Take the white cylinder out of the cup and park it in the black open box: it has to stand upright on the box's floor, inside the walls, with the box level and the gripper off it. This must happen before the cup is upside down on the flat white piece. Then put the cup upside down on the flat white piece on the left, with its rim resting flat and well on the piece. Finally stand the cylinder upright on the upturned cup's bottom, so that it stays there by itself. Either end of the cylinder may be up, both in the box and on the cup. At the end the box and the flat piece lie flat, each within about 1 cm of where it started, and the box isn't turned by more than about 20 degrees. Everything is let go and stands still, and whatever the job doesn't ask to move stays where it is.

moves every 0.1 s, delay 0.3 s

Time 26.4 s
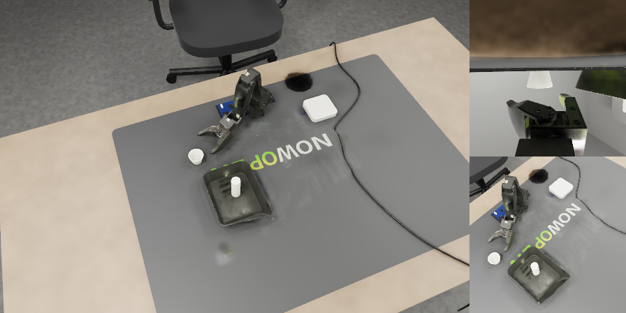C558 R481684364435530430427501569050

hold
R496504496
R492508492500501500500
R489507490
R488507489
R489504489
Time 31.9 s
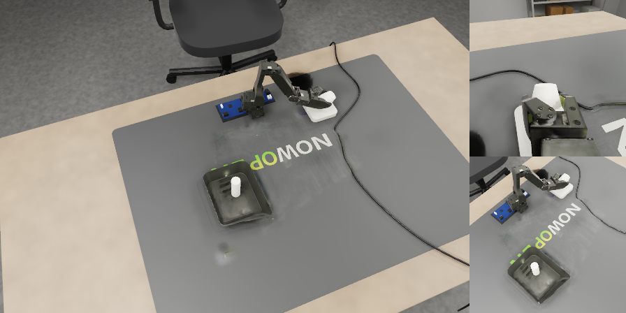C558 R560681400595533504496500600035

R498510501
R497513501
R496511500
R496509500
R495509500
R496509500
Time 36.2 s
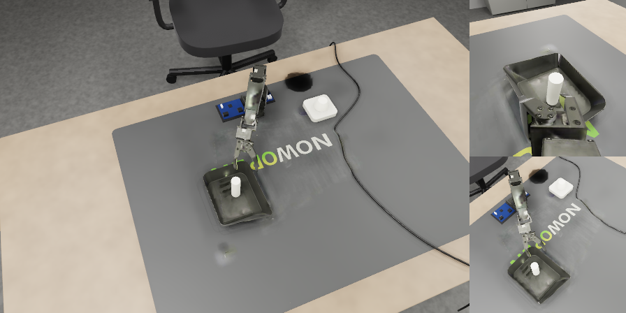C558 R501677345478549416597506477037

hold
R500504494
R498508488
R498508486499499501500
R498507485
R498505486497499501500
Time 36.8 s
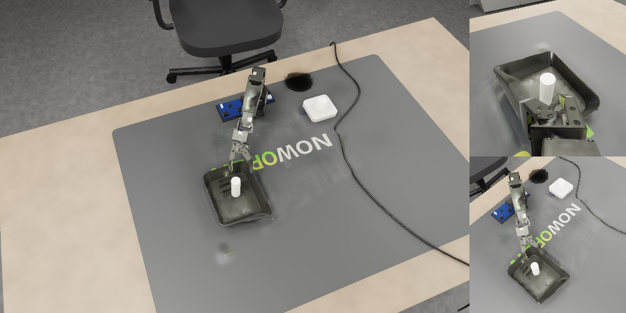C558 R500679343477552418597505477037

R498502488496499501500
R500500493497499501490
R503498496497498501490
R504498497497498501465
R504498497498497501469
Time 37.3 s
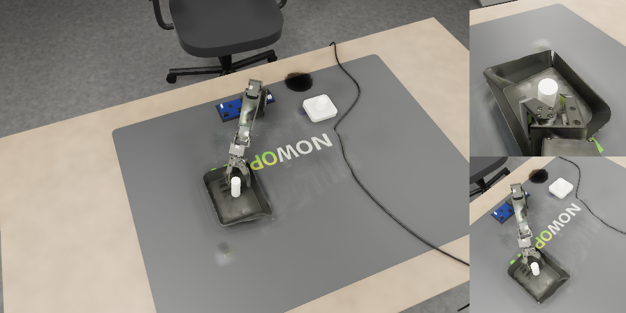C558 R498683338477553418597505477035

R503498498498498501479
R502499498498498501480
R502499498498498501480
R502498498
R502498498
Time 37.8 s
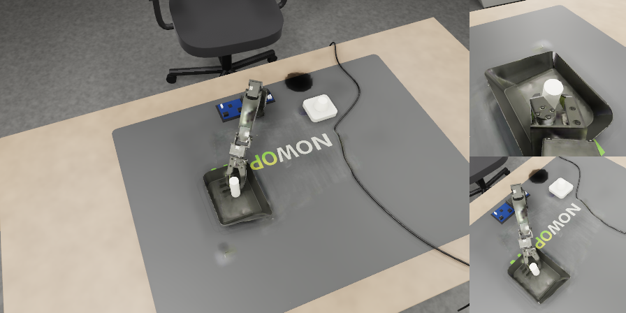C558 R499683338478553418597506477022

R502498498
hold
hold
hold
hold
R500490500
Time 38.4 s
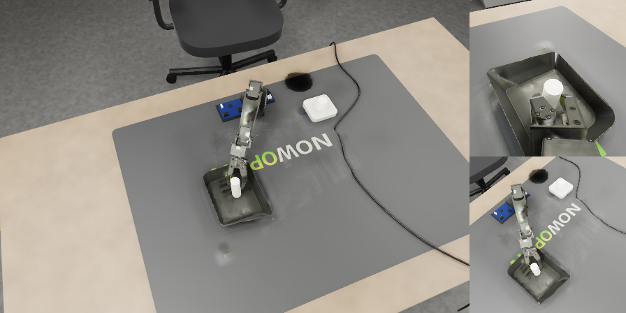C558 R499683337479552417598506479022

R500480500
R504476501501498500490
R507472500499497500490
R518482503500492500490
R527491505500487500490
R540498513503481500490
R550501519504475501490
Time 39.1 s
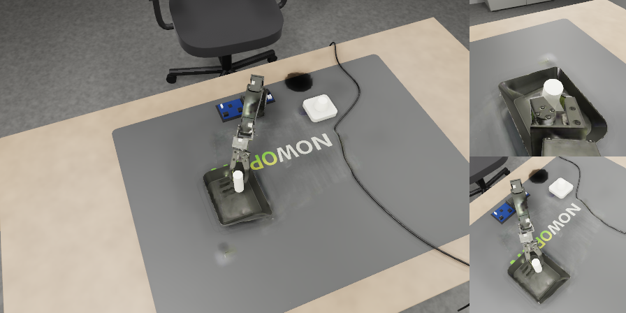C558 R503671336484548414599507485022

R549502525503473501490
R547502530502472501490
R543501535501471501490
R540499539500470501490
R537500542500468501490
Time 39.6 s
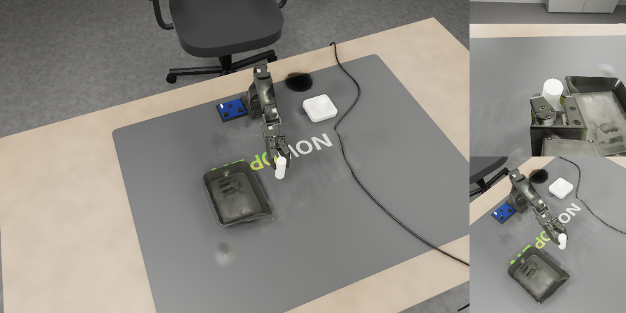C558 R529671347524552418594508532022

R533500544500468501490
R527501546500467501490
R522501548500467501490
R517502549500467502490
R513501549499467501490
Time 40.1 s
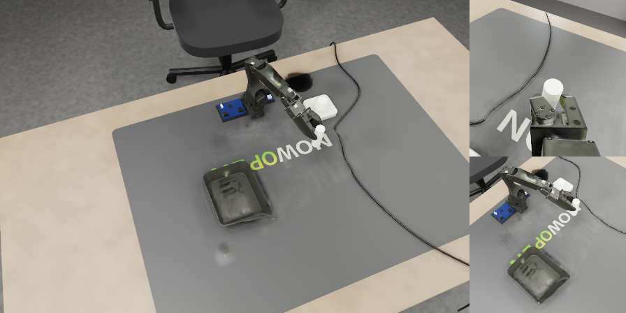C558 R550670370568550446557510581022

R507502548499468501490
R502502547500470501490
R499501533500478501490
R497500520499487500490
R498500510500493500490
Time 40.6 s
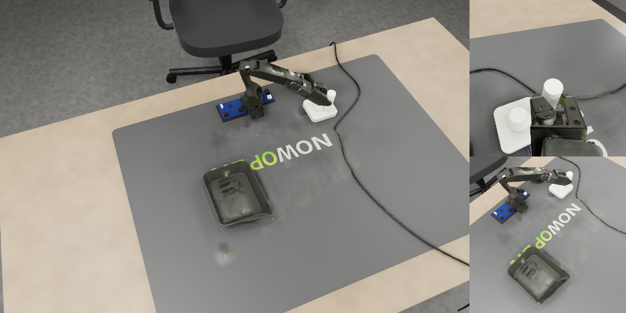C558 R557671397586551497497511599021

hold
hold
hold
R498505500
R498509501
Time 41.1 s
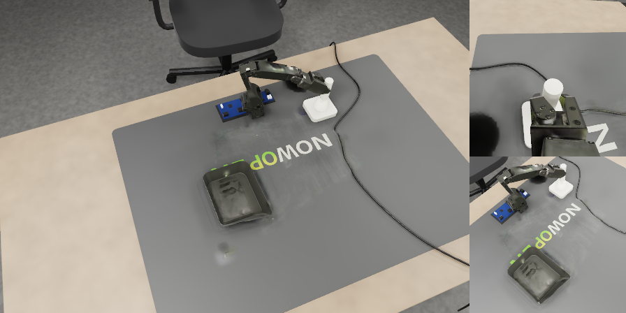C558 R557671402586551507485512598021

R499509500
R500507501
R500504500500500501514
R500502499500500501506
R500502498500502501515
R500502496500503501512
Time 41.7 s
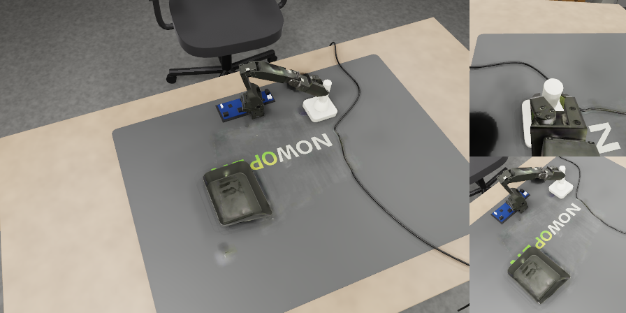C558 R556673402587549507485512598022

R500501497500502501509
R500501498
R500502498
R500501498
hold
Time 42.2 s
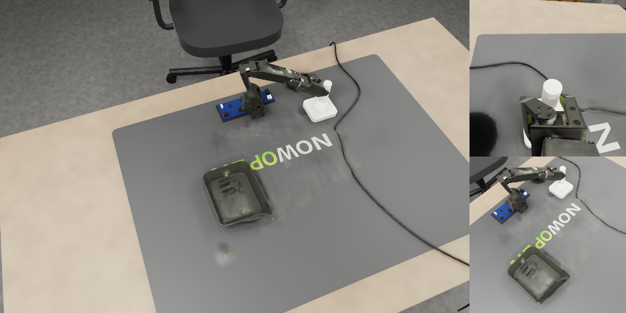C558 R556673402587548507486512598038

R500502499
hold
hold
R488493498500501501505
R477485497500501501505
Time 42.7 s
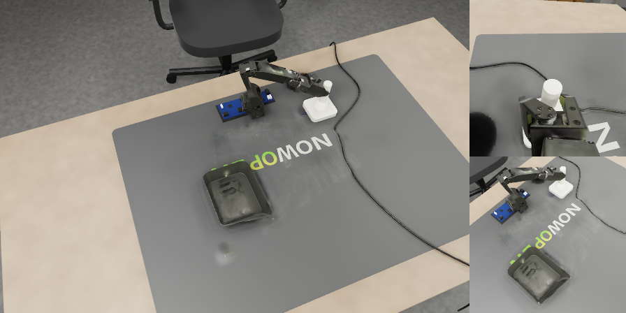C558 R556673402587548506486512598038

R477484497500501500507
R481488497500501500505
R490494499
R497498500
hold
hold
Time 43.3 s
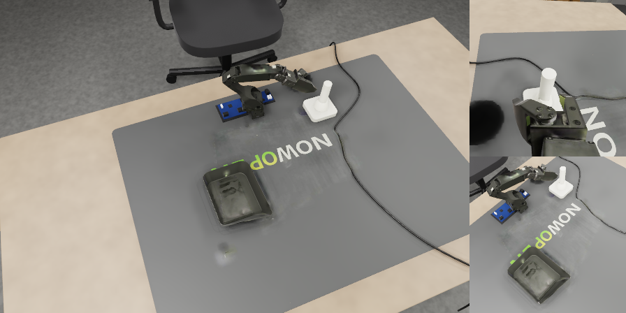C558 R547667400587549505488512599045

hold
hold
hold
hold
hold
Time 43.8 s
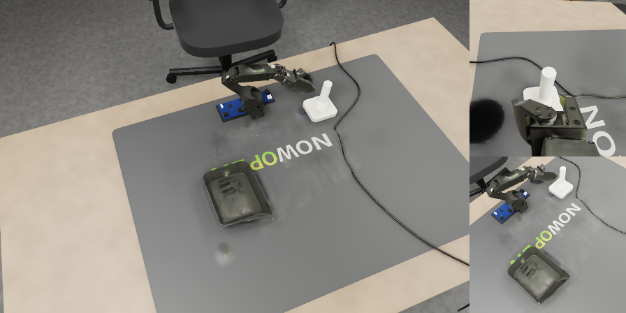C558 R547668400586550504488512599046

hold
hold
hold
hold
hold
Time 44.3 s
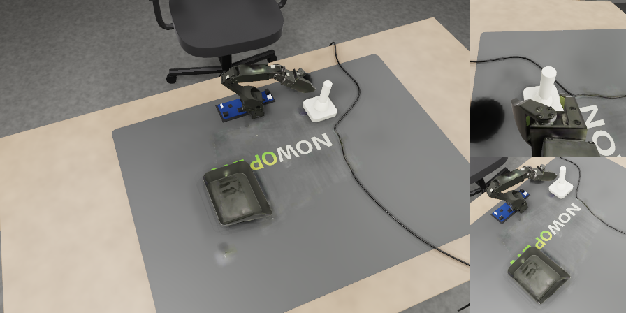C558 R547668400586550504488512599046

hold
hold
hold
hold
hold
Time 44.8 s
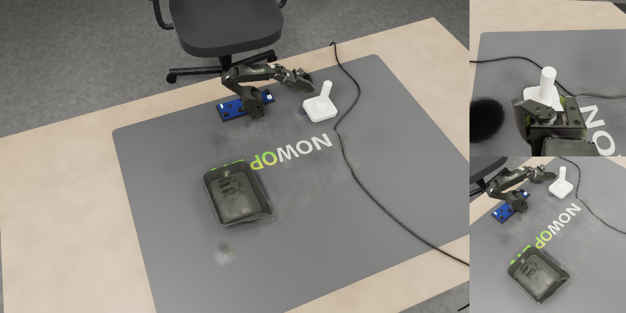C558 R547668400586550504488512599046

done
